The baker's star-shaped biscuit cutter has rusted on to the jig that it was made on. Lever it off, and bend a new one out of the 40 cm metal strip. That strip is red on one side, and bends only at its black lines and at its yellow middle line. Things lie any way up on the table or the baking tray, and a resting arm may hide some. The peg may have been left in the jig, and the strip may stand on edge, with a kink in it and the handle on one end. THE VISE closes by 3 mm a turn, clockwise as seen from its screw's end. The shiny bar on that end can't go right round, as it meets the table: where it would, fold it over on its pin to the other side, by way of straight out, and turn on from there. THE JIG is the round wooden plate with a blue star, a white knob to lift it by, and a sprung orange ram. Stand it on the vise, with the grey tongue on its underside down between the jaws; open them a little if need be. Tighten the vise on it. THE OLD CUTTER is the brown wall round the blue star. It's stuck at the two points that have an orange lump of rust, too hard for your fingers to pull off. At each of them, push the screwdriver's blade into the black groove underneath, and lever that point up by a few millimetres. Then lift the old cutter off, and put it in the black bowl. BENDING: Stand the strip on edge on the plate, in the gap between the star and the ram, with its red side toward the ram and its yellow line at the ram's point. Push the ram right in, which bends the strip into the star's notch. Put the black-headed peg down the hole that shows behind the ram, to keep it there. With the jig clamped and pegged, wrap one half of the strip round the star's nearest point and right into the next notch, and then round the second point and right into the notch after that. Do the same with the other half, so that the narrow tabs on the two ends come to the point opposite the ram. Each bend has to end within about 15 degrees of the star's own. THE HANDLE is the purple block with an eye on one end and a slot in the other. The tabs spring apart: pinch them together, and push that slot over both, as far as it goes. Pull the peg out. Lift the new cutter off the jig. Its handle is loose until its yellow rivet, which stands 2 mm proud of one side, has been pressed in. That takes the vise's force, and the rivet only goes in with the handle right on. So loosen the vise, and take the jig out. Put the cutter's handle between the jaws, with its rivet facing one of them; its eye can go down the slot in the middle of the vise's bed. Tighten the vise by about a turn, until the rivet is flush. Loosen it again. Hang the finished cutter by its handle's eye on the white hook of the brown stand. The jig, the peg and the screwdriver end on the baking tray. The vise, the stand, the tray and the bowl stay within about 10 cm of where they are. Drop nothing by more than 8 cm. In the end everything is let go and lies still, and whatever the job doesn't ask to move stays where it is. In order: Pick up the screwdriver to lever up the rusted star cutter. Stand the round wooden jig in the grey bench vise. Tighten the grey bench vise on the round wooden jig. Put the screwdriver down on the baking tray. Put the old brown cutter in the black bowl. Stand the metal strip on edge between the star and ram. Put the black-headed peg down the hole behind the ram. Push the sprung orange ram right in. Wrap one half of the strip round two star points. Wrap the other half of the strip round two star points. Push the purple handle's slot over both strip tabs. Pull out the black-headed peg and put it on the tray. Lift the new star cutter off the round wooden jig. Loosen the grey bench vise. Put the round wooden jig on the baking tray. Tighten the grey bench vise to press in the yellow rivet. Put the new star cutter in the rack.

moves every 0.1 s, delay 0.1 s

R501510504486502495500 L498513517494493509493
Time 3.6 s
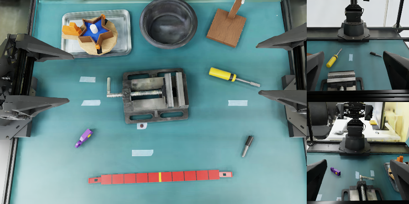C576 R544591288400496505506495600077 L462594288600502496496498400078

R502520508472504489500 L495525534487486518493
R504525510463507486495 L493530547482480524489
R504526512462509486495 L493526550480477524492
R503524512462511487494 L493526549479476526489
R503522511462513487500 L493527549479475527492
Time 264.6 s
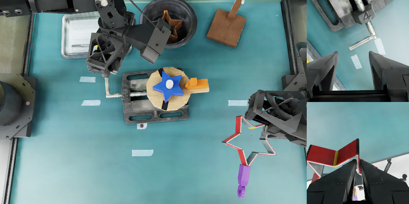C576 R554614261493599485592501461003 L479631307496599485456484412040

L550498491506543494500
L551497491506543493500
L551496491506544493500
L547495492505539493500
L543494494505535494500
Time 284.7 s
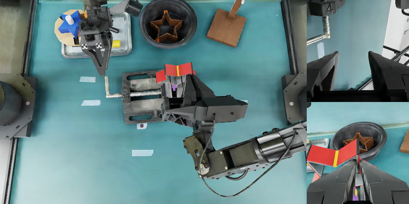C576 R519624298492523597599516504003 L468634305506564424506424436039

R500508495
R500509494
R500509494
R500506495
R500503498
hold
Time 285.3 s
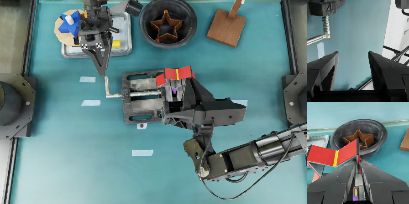C576 R519626297491524597599514505003 L468634305506564424506424436039

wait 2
R499503500
R499506500
R498507499500500499498
R498508499
R498507499
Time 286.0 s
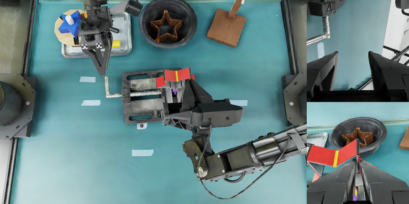C576 R519628297492523597599512506003 L468634305506564424506424436039

R497506499500500500498
R497506499
R497506499
R498505500
R498504500
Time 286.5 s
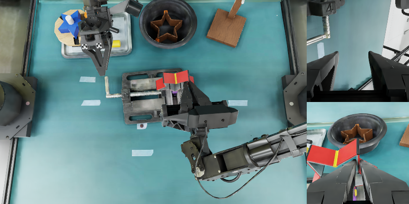C576 R519632297492523597599510506003 L468634305506564424506424436039

R499504500
R500503500
R501503500500500502498
R502503500
R502503500500500502498
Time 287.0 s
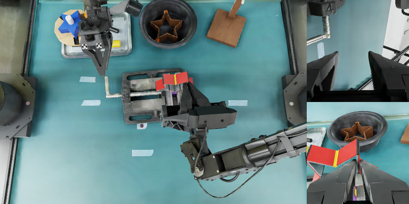C576 R519634297492523597599512506003 L468634305506564424506424436039

R501503500500500503498
R501504500
R500503500
R500503500
R500503500
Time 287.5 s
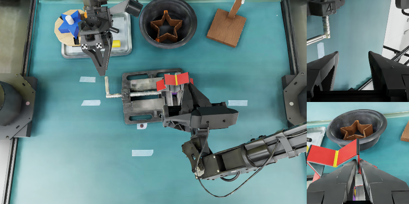C576 R519636297491523597599514506003 L468634305506564424506424436039

R500502500
R500503500
R500504500
R500500500
R500500500
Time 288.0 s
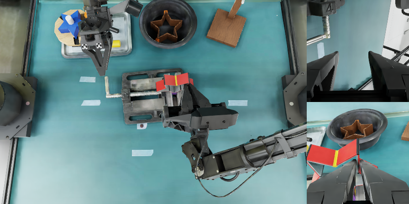C576 R519636297491523597599514506003 L468634305506564424506424436039

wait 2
L497520504
L493540508
L489555510
L488560512
L490555507498499502505
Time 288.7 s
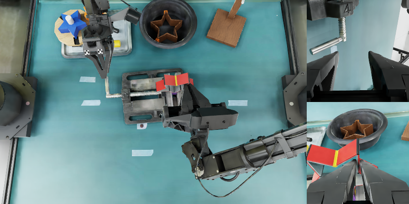C576 R519636297491523597599514506003 L466645307507565424503424435039

L491549501498499502505
L494535493
L496523489
L498509487
L498501485
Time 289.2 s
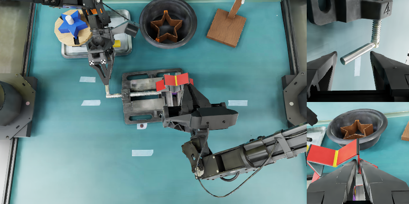C576 R519636297491523597599514506003 L464660307508565424505424435043

L498492488499501502494
L499484493500500501494
L499477494502500501471
L499474492504501501473
L500477487515501502480
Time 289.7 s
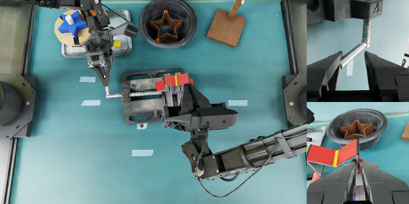C576 R519636297491523597599514506003 L464656305508566426506425434022

L500483485524502503492
L500490486528502503500
L500493487526502502500
L500496490519502501500
L500497492513502501505
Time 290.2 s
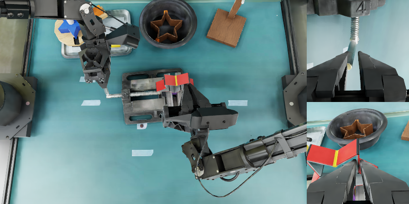C576 R519636297491523597599514506003 L464650301505588452509452413011

L500499494506502501500
L500499496503502500500
L500499496
L499499496
L500499496
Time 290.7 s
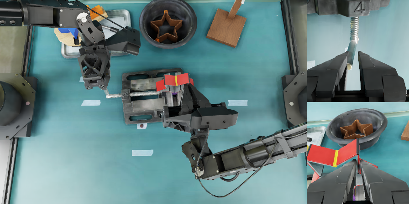C576 R519636297491523597599514506003 L465650300504591459508459409011

L500499496
L500499497
L500500497
L500499497
L500499493511500502500
L501498490523500503500
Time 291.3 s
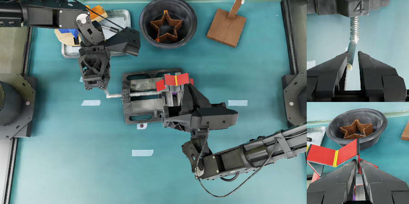C576 R519636297491523597599514506003 L464649300504592462508461408011

L502498487531501503500
L502499487532502503500
L503500487533503503500
L503501487533503503500
L504503487534503503500
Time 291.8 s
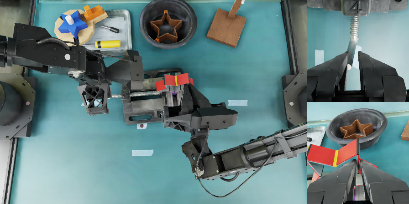C576 R519636297491523597599514506003 L464649295500600506510506401011

L505504490534503504500
L507507492535502504500
L507508492535502504500
L508512488527502504514
L509515484518502503510
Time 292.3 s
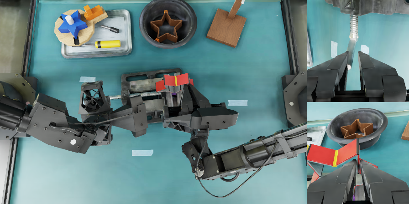C576 R519636297491523597599514506003 L464650288495582556506557418016

L509517481497501499520
L509519479480501497513
L508519482470500496511
L506518487467499496505
L507505495482498497500
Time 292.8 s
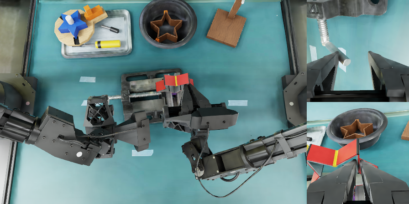C576 R519636297491523597599514506003 L466656280497592539504539408039

L511492501497497498500
L514491503488499498500
L519493503473499496500
L520501509474496495500
L517510513483494496500
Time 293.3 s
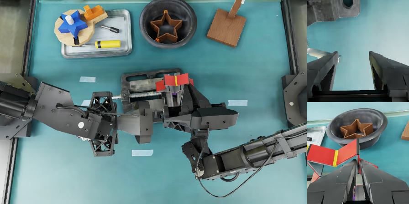C576 R519636297491523597599514506003 L468655276498599510503510401040

L503516507492496498500
L492520504498498499500
L480516501501498500516
L472510497501499500515
L470505503501499500519
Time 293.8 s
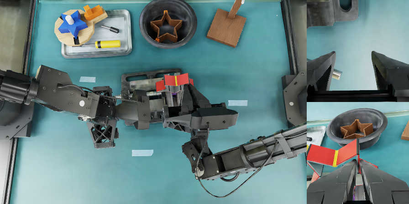C576 R519636297491523597599514506003 L466659275500600499506499400050

L471505512501499500512
L478505526498498500506
L484504535494498499500
L494503543487496499500
L500502545483495499500
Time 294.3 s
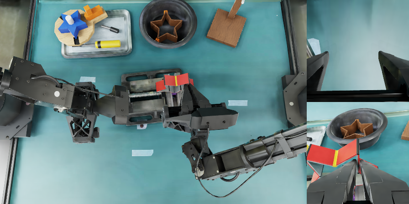C576 R519636297491523597599514506003 L455659280501600492503492400065

L507500541479495499500
L511499537476495499500
L516498532474495499500
L518498528474496499500
L512502528481496499488
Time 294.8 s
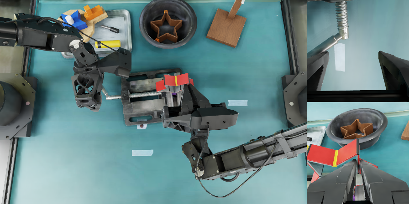C576 R519636297491523597599514506003 L459657293503591459503459409065

L503509529488496500488
L497513530493497500480
L494515530495497501485
L498514527490497501492
L502513523485498500500
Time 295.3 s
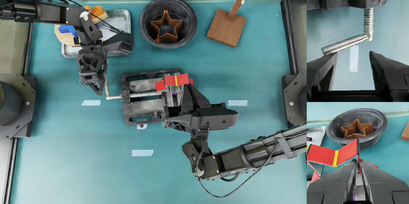C576 R519636297491523597599514506003 L460659301504583444504444418041

L508508518480498499500
L512504515477497499500
L510499507484497500500
L508496502491497499500
L505493497496498499500
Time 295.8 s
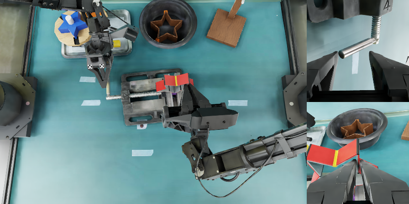C576 R519636297491523597599514506003 L463660305504566425505425434040

L505489494497498499500
L506480491500499499472
L506472489502499499472
L506473487513500499478
L506480484523502500490
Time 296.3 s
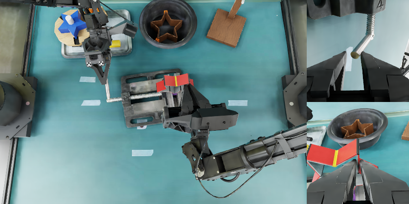C576 R519636296491523597599514506003 L463654305506569428508428431015

L505488483527503501495
L505493484526502501500
L504497487518502501500
L504499489512502500504
L504502491505502500500
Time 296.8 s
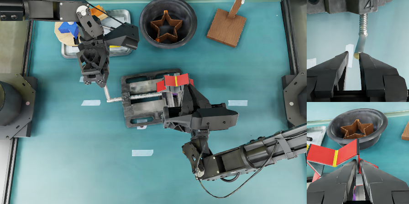C576 R519636296491523597599514506003 L464649301504590456509456410013

L503503492
L503503494
L503504494
L503504493
L503503493
L503504494
L503504493
L504503494
L503504494
R500500500500499500498 L502500496
R499500500500498500498 L502496498
R500500500500497499498 L501493501500501500507
R500500500500497500498 L501490504
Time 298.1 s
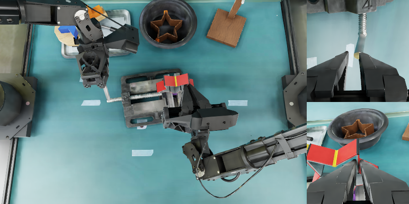C576 R519636296490523597599514507003 L464648301503591459508459409012

R500500499500496500498 L502486508498500499518
R501499499500496500498 L503483512496498498519
L503486517489495497517
L501492521482493497507
L500497521484493498500
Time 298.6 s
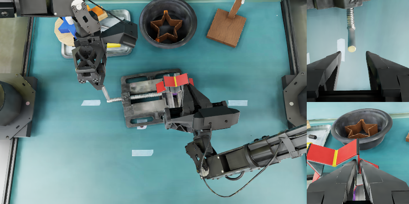C576 R519636297485522596598513512003 L463642300504587450506450413033

L501501518488493499500
L501503512494496500500
L502504510497497500500
L502505510
L502505510
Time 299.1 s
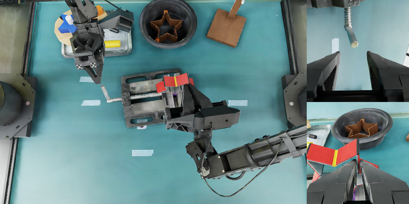C576 R519636297485522596598514512003 L463640303508579440509439421035

L501506511
L502505511
L501504509
L500503505
L500502503
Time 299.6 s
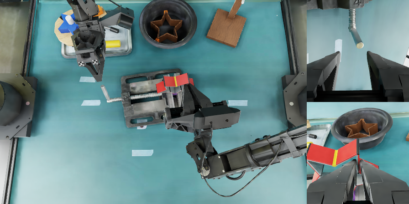C576 R519636297485523596598514512003 L463642305509579439511439422035

L500500501
L501500501
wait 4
L501503493507500502500
L502504488515500503500
L502505482517501503500
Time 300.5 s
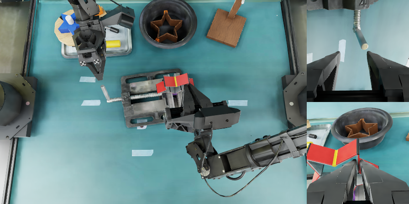C576 R519636297485523596598514512003 L464643305508582443513443419035

L501505480516502502500
L499509484510502501500
L499511488505501500500
L498513490
L498515490
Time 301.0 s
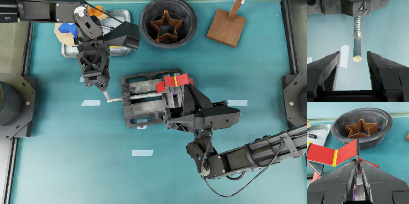C576 R519636297485523596598514512003 L465646300506590458512457410035

L497511491
L497507493
L497504494
L496504494
L497503494
L497504494
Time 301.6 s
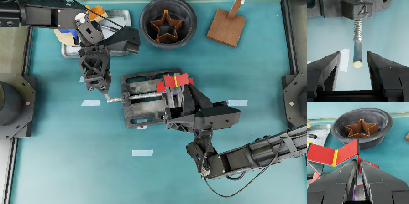C576 R519636297485523596598514512003 L465649299507591458512458410035

L497503496
L499501498
L499500499
hold
hold
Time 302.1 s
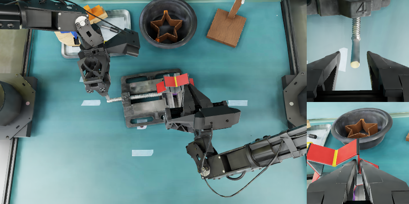C576 R519636297485523596598514512003 L465650298506591458512458410035

hold
hold
L500500500500500500473
L500499500500500500473
L500500500500500500485
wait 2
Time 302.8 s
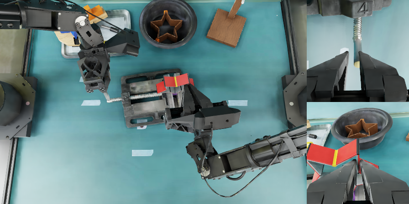C576 R519636297485523596598514512003 L465650298506591459512458410012

hold
L500500499499500500505
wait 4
L501498494510500501500
L501497489521500503500
L502497486529503504500
L502498486531504504500
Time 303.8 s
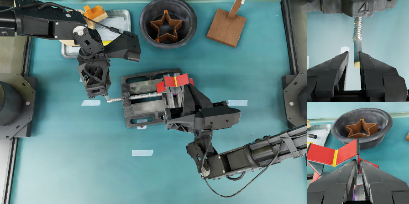C576 R519636297485523596598514512003 L465649297504596472517471406012

L503500485531505504500
L504501486531506504500
L503502487528506504500
L503503489526505504500
L504503493519503503500
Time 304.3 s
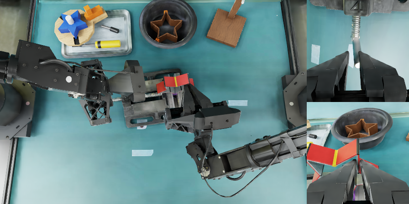C576 R519636297485523596598514512003 L465649291498599515515515402012

L504502496513503502500
L504501499507502501500
L505500500504502500500
L504500501
L504501501
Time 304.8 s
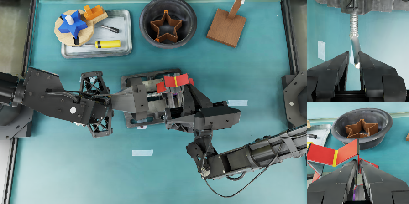C576 R519636296485523596598514512003 L464649290495596529513529405011

L505501501
L504500501
L504500501
L504501501
L506502498512501500500
L507504494523501502500
L508506492530502504500
L508506493531502504500
L507508494531503504500
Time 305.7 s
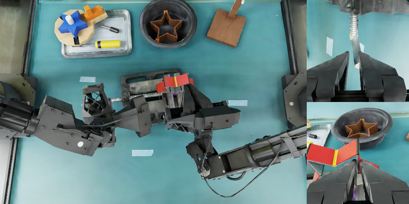C576 R519636296485523596598514512003 L465650287491585552511553416011

L507508495532503504500
L507509496529502503500
L507509498526501502500
L507507499518501501500
L507505501512501500500
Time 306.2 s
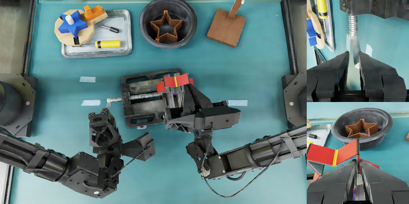C576 R519636296485523596598514512003 L465653284488554584505584446011

L507503501506501499500
L507502503
L507502503
L507501503
L507501503
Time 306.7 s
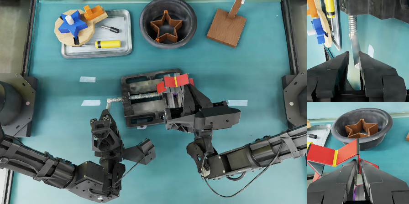C576 R519636296485523596598514512003 L465654284488547588503588453011

L507501503
L507501503
L507501502
L507501503
L507504501
L508507500
L507506501
L507506501
L507505502499500497500
L507504502499500497500
L507504501499500497500
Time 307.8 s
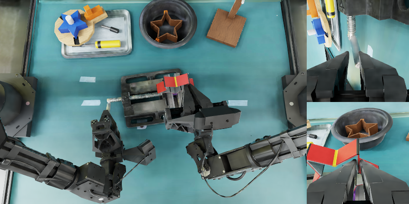C576 R519636296485523596598514512003 L465655283488546588503589454012

L507505501499500497500
L506505501499500497500
L506504502499501497500
L506504502499501497500
L506498506493500496500
L505492511488500496500
L504490512478500494500
L504488515473499493500
L503488516470499492500
L503489517469498492500
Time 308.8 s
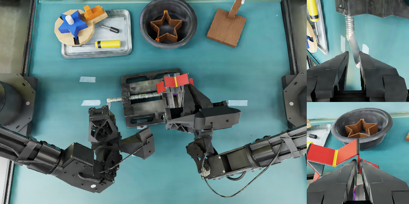C576 R519636296485523596598514512003 L465653285489568572505573432012

L503490518469498491500
L502491519469497491500
L502493519470497491500
L501494519470497492500
L502496520470497492500
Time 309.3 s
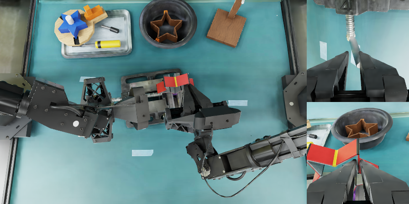C576 R519636296485523596598514512003 L465650288494595530508531405012

L501497520470496493500
L501499520470496493500
L502500520470496493500
L501502519471495493500
L501503519471495494500
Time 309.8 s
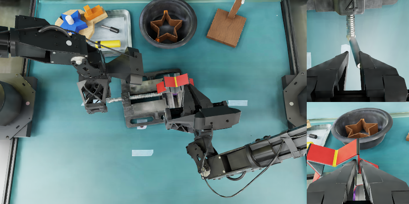C576 R519636296485523596598514512003 L464649293500598481510481402012

L501505518473496495500
L501505517476496496500
L501504514483497497500
L502503511489498498500
L502502510496499498500
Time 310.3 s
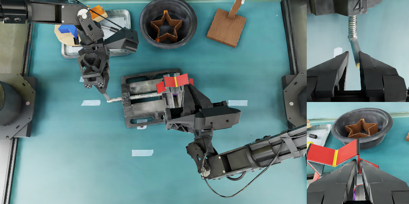C576 R519636296485523596598514512003 L464650297506584446511446417012

L502502508
L502501507
L503501507
L502501507
L502501507
L502501507
L502501507
R500499500 L502501507502500499514
R500498501 L502500507
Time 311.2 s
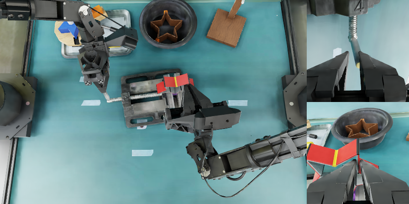C576 R519636296485523596598514512003 L464650298507582443512443419014

R500496500 L502499507
R500496500 L502498505501500499496
R500496500 L501497504500500500504
R500495500 L500498502
R500494501 L499493505500500500506
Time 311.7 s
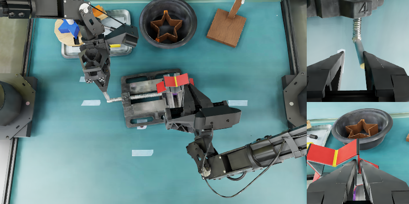C576 R519636296485523596598514512003 L465650299508583444511444418026

R500494501 L499489506
R500494500 L498478509
R500494500 L499467511
R500495501 L499458508
R499497500 L500456505
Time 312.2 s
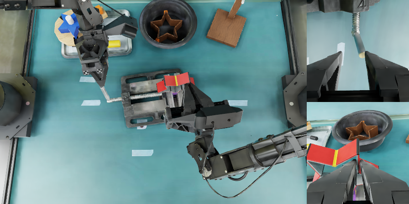C576 R519634296485523596598514512003 L464644303506582443512443419029

R499498501 L500464501
L500473501
R499498500 L500484501
R499498500 L500490500
L501492500
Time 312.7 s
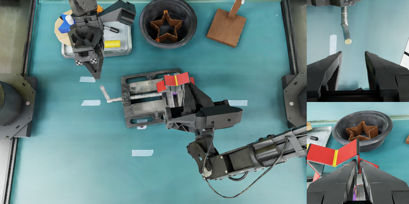C576 R519634296485523596598514512003 L464634303506582443511443419029

L501493500
L501493500
L500493501
L500495500
L501497500
